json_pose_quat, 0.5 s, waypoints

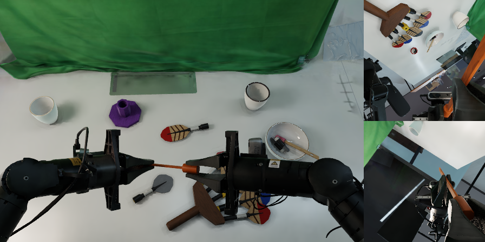R 217 -19 310, 24 90 -36, -84 1 -54, 15. L 239 74 278, 34 -78 -52, 83 -1 56, 3. Camera 12 15 824, 51 -2 -86, -1 -100 2
{"right": {"position": [0.217, -0.019, 0.310], "rotation": [0.534, -0.678, 0.467, 0.193], "gripper": 0.015}, "left": {"position": [0.239, 0.074, 0.278], "rotation": [0.477, 0.703, 0.517, -0.111], "gripper": 0.003}}

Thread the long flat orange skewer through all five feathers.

{"right": {"position": [0.217, -0.018, 0.310], "gripper": 0.000}, "left": {"gripper": 0.045}}
